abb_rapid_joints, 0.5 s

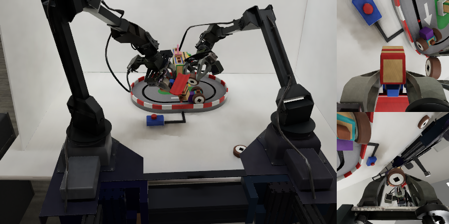R joints 17 46 -20 40 110 80, 340 -48 169, -79 39 -47, -61 -58 54, 51. L joints -35 -8 43 -30 32 -72, 256 39 182, 18 -46 -87, 81 -43 39, 31. Camera -723 124 713, 84 -6 -55, -7 -100 0
T_ROB_R: MoveAbsJ [16.7,46.4,-19.9,39.7,110.3,79.6], vmax, fine, tool0;
T_ROB_R: g_MoveTo 50.9;
T_ROB_L: MoveAbsJ [-35.0,-8.1,43.4,-29.8,32.4,-72.2], vmax, fine, tool0;
T_ROB_L: g_MoveTo 31.2;

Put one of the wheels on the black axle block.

T_ROB_R: MoveAbsJ [17.1,46.3,-20.0,44.6,113.9,77.5], vmax, fine, tool0;
T_ROB_R: g_MoveTo 10.7;
T_ROB_L: MoveAbsJ [-34.6,-7.1,41.9,-29.1,33.0,-72.8], vmax, fine, tool0;
T_ROB_L: g_MoveTo 0.0;
